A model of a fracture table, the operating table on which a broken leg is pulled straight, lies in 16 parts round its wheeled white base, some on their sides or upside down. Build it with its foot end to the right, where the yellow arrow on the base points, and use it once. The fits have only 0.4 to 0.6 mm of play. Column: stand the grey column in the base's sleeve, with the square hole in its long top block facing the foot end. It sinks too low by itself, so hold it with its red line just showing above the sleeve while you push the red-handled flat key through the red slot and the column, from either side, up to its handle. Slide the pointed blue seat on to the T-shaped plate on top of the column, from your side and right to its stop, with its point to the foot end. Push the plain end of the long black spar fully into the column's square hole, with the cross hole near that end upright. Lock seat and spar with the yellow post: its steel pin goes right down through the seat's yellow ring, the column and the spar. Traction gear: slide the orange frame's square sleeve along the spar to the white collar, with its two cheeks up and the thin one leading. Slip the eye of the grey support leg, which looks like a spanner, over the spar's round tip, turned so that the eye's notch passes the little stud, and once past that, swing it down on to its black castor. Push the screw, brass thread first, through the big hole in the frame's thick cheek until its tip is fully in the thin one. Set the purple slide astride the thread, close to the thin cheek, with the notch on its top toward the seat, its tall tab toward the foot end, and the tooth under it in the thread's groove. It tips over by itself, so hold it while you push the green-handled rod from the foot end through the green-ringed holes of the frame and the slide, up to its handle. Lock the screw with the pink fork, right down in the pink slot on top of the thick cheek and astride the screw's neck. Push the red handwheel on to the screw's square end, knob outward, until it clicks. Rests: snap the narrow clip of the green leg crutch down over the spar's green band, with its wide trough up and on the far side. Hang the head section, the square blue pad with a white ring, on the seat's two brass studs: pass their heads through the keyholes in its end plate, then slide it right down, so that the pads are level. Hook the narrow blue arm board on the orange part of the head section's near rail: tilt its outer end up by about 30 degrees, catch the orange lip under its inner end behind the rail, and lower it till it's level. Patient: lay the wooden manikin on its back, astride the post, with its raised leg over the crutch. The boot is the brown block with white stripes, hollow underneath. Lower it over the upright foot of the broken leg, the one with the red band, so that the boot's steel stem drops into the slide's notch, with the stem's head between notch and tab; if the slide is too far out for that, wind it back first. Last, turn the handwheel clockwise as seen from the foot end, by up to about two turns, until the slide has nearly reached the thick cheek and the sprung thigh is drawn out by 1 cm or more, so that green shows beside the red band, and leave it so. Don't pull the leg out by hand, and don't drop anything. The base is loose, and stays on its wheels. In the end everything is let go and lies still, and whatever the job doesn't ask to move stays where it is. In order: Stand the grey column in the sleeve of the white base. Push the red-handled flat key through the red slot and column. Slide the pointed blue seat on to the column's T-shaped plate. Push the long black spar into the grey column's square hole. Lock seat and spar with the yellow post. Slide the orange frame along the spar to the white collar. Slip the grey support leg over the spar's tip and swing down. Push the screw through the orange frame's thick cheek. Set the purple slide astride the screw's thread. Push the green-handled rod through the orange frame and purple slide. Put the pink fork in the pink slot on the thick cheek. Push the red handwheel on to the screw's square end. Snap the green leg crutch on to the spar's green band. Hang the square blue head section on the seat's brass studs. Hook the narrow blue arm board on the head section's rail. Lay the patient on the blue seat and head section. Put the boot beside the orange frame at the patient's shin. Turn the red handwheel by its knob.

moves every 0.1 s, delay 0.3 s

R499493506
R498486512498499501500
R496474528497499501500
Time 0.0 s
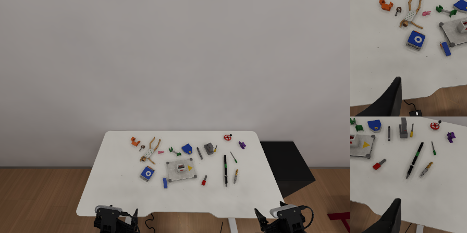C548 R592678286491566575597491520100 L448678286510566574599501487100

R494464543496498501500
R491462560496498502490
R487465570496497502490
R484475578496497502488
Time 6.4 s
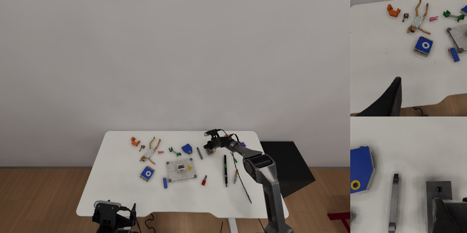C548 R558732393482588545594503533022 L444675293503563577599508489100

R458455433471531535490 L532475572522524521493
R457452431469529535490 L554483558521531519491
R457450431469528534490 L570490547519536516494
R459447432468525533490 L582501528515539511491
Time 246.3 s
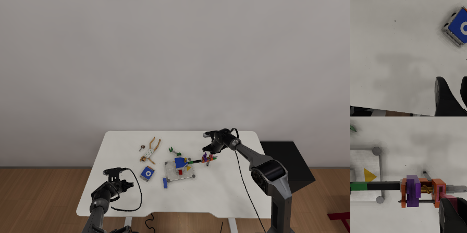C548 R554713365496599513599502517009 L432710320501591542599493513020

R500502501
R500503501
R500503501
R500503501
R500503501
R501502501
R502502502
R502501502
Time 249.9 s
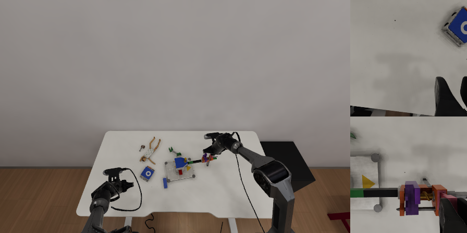C548 R555715366493597522599503517010 L432710320501591542599493513020

R499501499506499501491
R499501499505499500491
R498500499504499500491
R498499499503500500491
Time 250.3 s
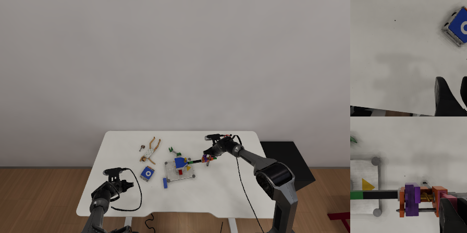C548 R555716366492596528599503517010 L432710320501591542599493513020

R498498499
R499498499
R499498499
R498497499
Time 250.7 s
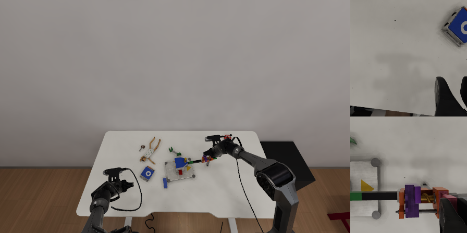C548 R555717366492595530599503517010 L432710320501591542599493513020

R499498499
R499498500
hold
hold
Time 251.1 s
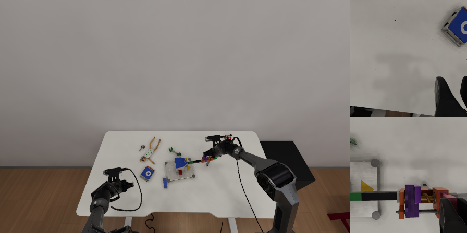C548 R555717365492595531599503517010 L432710320501591542599493513020

hold
R500502500501500501507
R500505499502500501500
R500510500
R500513500
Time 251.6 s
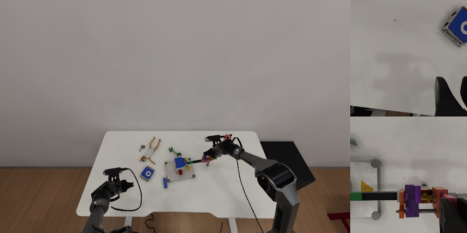C548 R555716365492594532599502517010 L432710320501591542599493513020

R500512500
R500512500
R500511500
R500509500
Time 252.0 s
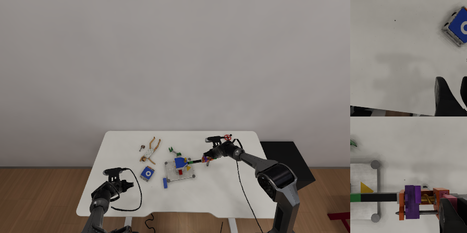C548 R555718365491593534598503517010 L432710320501591542599493513020

R500508500
R500507500
R500507500
R500505500
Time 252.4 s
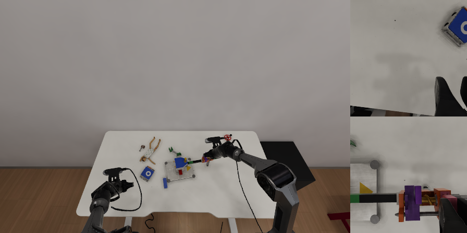C548 R555719365491593535598503517010 L432710320501591542599493513020

R501503500
R501502500
hold
hold
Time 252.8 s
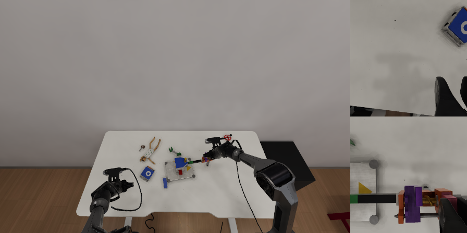C548 R555720365491594534598503517010 L432710320501591542599493513020

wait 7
R500501499499500500490
R500500499
R500500499499500500514
R500500499499500500509
R500500499500500500506
R499495500
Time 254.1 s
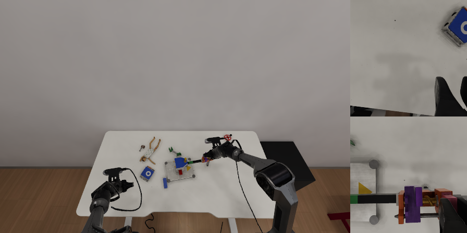C548 R555720366491594534598503517010 L432710320501591542599493513020

R500494501
R500494501
R500494501
R500495500
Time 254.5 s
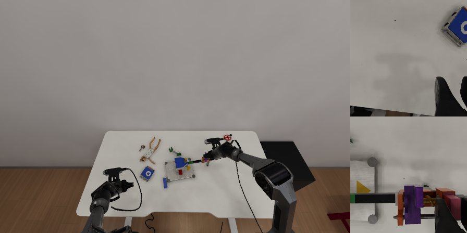C548 R555722365492594533598503517018 L432710320501591542599493513020

R500497500
hold
hold
hold
R501491496
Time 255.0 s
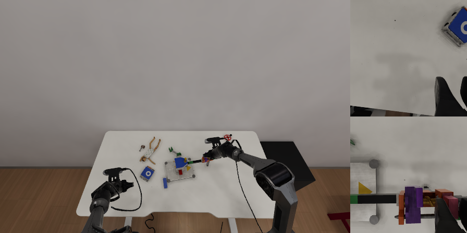C548 R555720365491594534598503517018 L432710320501591542599493513020

R501482493
R504475492
R505474492
R510483506499496501509
R515491521499491503509
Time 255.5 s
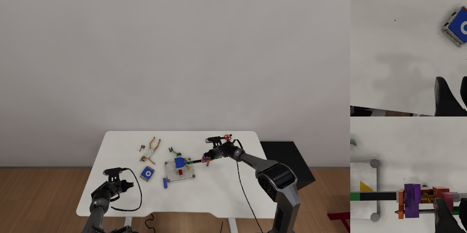C548 R555717365491593535599503517018 L432710320501591542599493513020

R525496543503487505517
R532501558506485507512
R541511564509484506518
R546517566511484506513
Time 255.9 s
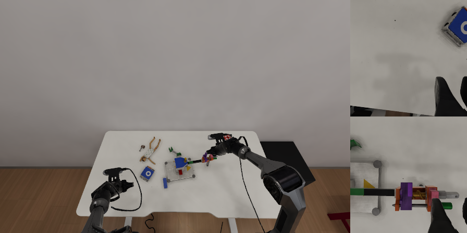C548 R558710367487593534597505522029 L432710320501591542599493513020

R550529561512486504519
R552537556512488503513
R554544549512490501518
R557547545512492500512
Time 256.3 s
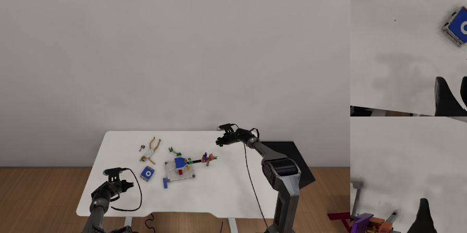C548 R572713388474588540592510537053 L432710320501591542599493513020

R556544537512494499515
R555541531512496499510
R538534524509497499508
R522528520507498499500
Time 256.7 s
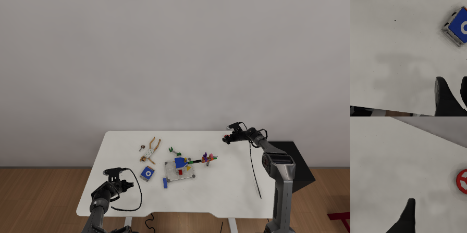C548 R591728403468582548588507548075 L432710320501591542599493513020

R507521516504498499500
R499516513
R496511510
R495509507
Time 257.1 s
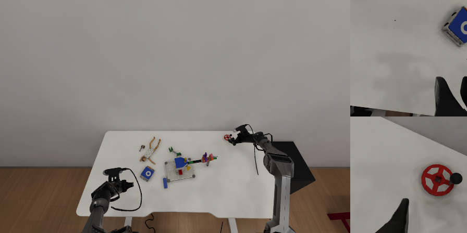C548 R604739410467578554587502550085 L432710320501591542599493513020

R495507504
R496505502
R497504500
R498504500
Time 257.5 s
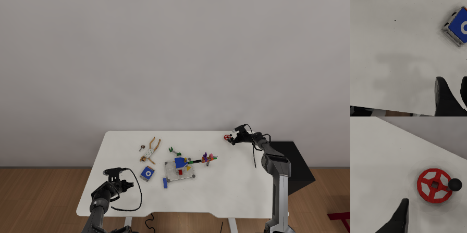C548 R604742413467577555586500551085 L432710320501591542599493513020

R498504500
R498504500
R498503500
R498503500
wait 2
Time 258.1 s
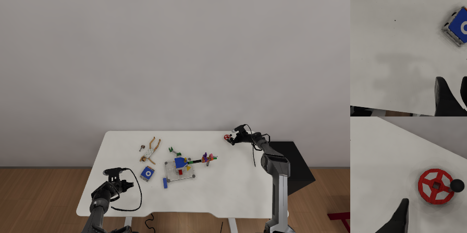C548 R603742413467577555586500551085 L432710320501591542599493513020

hold
hold
hold
R497506505
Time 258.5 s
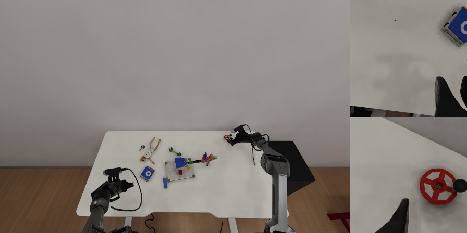C548 R603743413467577555586500551085 L432710320501591542599493513020

R494512510
R491518513500500501500
R490521513
R492518510499500502492
R493514508499500502492
R495509505499500501493
